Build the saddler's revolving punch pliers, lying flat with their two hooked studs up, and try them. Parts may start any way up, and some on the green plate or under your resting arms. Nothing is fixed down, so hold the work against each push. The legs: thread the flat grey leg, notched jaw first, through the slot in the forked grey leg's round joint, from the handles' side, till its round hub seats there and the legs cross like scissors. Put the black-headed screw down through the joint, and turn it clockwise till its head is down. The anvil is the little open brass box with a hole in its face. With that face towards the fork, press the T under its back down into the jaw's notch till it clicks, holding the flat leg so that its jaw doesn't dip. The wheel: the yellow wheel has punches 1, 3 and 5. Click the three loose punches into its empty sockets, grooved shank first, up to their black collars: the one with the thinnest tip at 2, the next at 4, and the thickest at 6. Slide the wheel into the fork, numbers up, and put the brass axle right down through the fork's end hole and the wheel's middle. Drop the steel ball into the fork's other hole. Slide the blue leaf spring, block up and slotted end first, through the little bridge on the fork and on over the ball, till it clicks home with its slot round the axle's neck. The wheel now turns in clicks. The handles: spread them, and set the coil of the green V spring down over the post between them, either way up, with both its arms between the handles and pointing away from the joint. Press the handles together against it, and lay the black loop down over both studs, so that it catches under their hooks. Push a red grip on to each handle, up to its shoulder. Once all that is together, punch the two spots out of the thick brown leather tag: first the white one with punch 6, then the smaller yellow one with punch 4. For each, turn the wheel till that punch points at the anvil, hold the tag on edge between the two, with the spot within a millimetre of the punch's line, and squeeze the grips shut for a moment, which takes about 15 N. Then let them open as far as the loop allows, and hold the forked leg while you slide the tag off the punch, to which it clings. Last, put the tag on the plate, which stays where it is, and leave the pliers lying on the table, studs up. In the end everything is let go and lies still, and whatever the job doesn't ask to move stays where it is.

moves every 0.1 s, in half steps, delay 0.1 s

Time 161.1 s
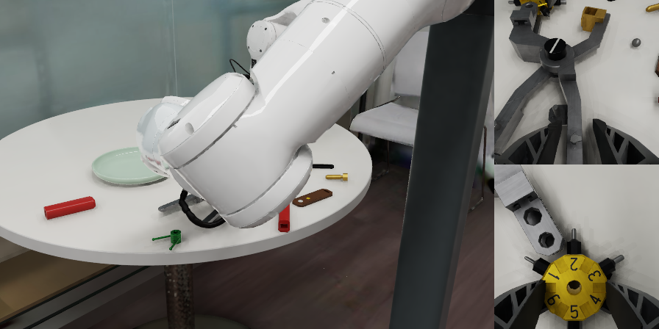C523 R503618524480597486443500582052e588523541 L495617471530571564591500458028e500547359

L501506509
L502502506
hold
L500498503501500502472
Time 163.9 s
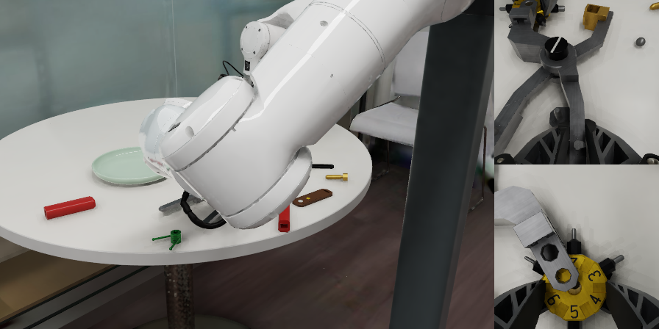C523 R499618517480597485443500582052e584522540 L495618472529571564591500458012e500548360

R498502490
R498502490
R500502493
R501502494
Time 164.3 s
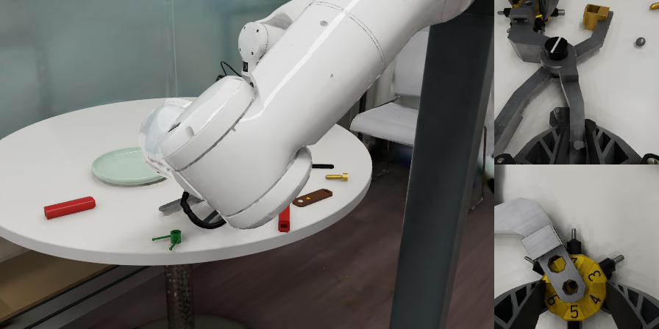C523 R498618515480597486443500582052e582521540 L495618472529571564591500458012e500548360

R501502494
R499502496e489486498
Re490486500
R502502503
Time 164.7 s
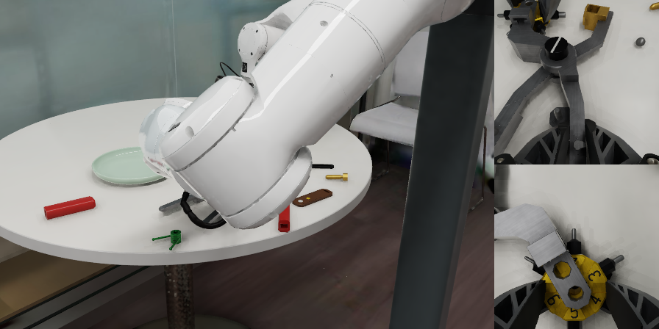C523 R498618514480597485443501582052e581520540 L495618472529571564591500458012e500548360

R502502503
R502502503
R502502503
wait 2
R503500505
R505500507
R503502505
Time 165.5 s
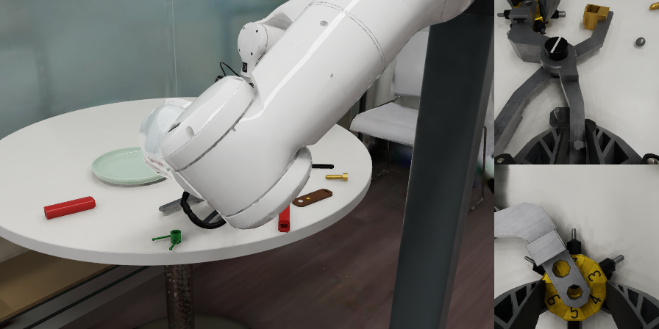C523 R498618515480597486443500582052e581519540 L495618472529571564591500458012e500548360

hold
hold
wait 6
R502500499499500498514
R502500499499500498509
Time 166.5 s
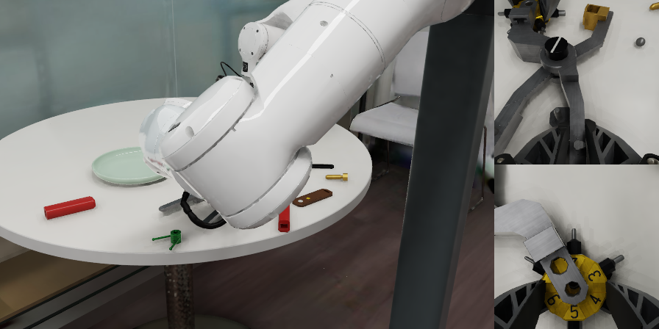C523 R498618515480597485443501582053e581519540 L495618472529571564591500458012e500548360

R501490502500500500507
R500478503
R502464503
R505454504e509462509
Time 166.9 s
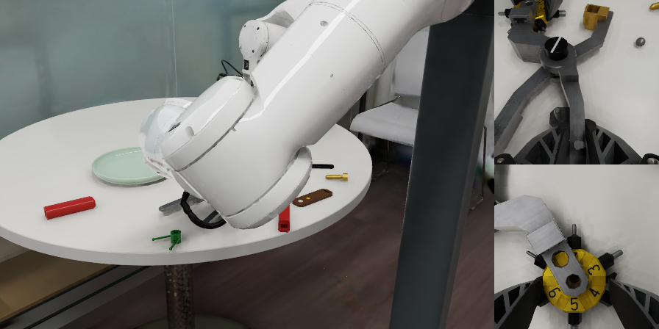C523 R500614515481597485443501582061e586517542 L495618472529571564591500458012e500548360

R530458494496510512470e558476520
R554470487498520521470
R593480469492530527482
R607478457491534536500
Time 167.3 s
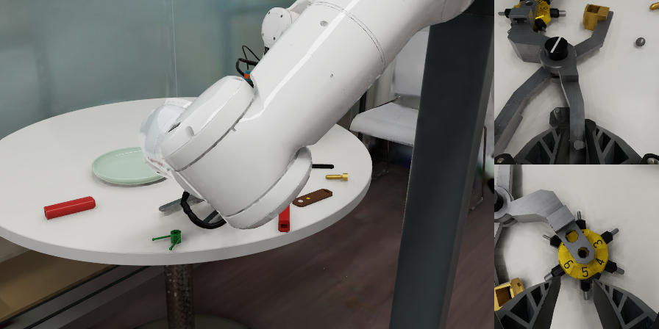C523 R509609515466593488456495590031e602515543 L495618472529571564591500458012e500548360

R620486455489536537500
R622490454488534535500
R624500457490536534500
R627506458490538534500
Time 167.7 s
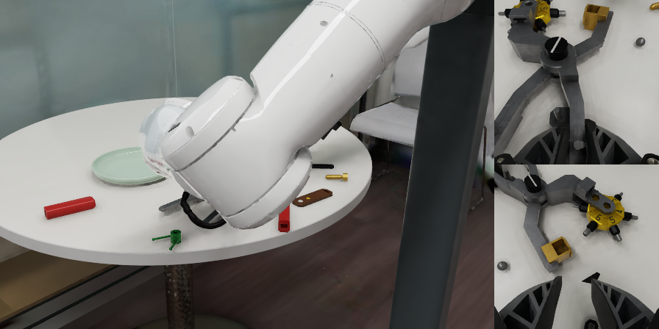C523 R535606508435576498487492599031e635514538 L495618472529571564591500458012e500548360

R630516456487536531500
R630524458487538531500
R612532465490532524500
R597542471491526519500
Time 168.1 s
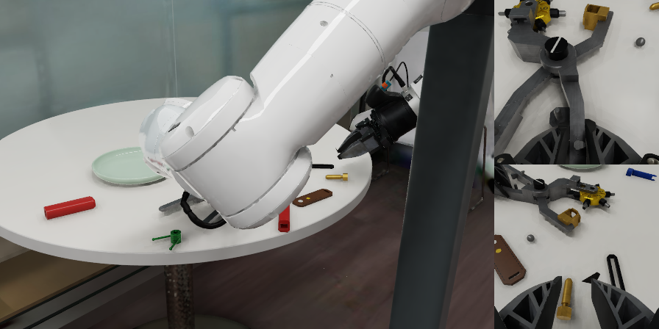C523 R555609502421560510510498599031e646512533 L495618472529571564591500458012e500548360

R550526485494514509500
R521516492
hold
R497498502
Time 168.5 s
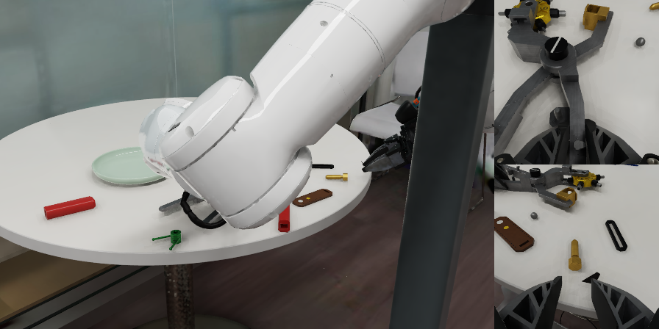C523 R562612500419558513516501599031e644515534 L495618472529571564591500458012e500548360

R496498501
R495498503
R495498503
R497498502
R497498502
R497498502
R497498502
R495498503
R497498502
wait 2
R479512505501498502500
R460524506
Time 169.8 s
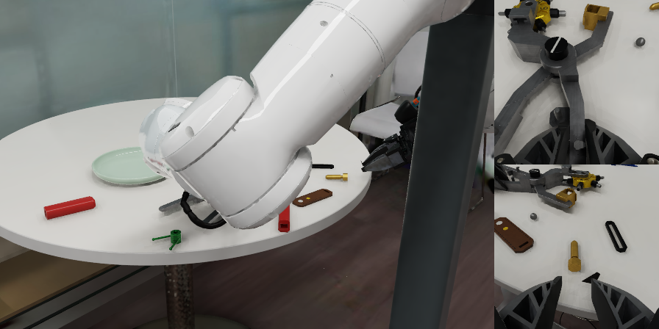C523 R560613500419558512516501599031e642516534 L495618472529571564591500458012e500548360

R457526508
R464522508
R474516508
R480510507
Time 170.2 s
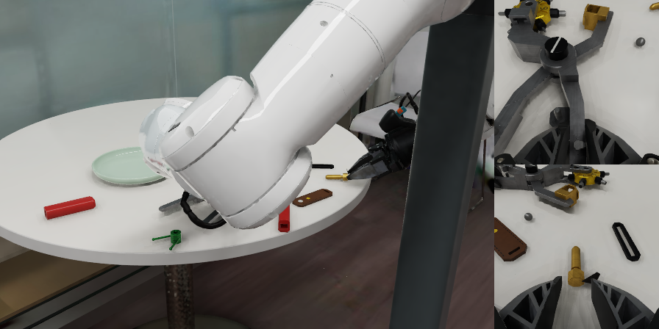C523 R553618501419557512515501599031e637521536 L495618472529571564591500458012e500548360

R491506504
R495502503
R498500504503500500469
R498500501503500500469
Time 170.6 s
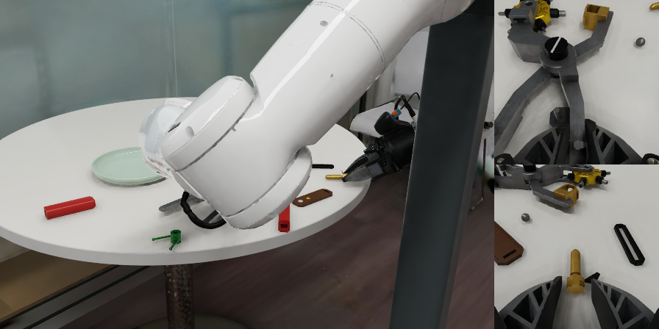C523 R552618501419557513515500599018e636523537 L495618472529571564591500458012e500548360

R498500501500500500483
R500500500500500500486
R501500502500500500486
R501500502500500500486
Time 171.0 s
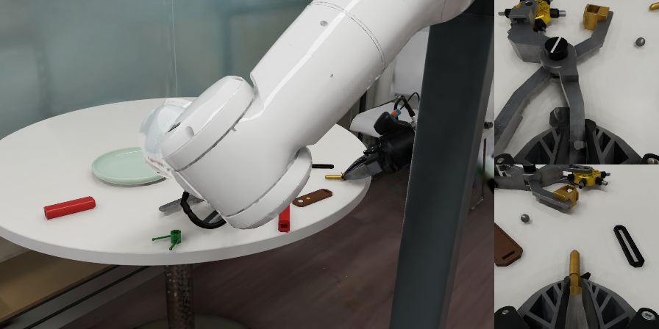C523 R552618501419557513515500599015e636522536 L495618472529571564591500458012e500548360

R500488500
R500476500
R488464501509486491490
R480460502520474483490
R464446511531464478490
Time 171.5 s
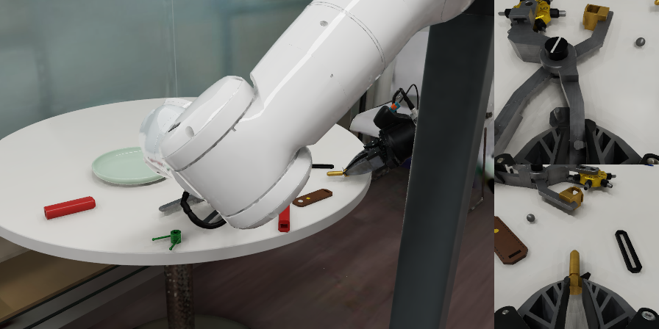C523 R552614501422562509505492600015e640517535 L495618472529571564591500458012e500548360

R455440509536456475490
R441438514539454475490
R437444515539454475490
R430450515538452474490
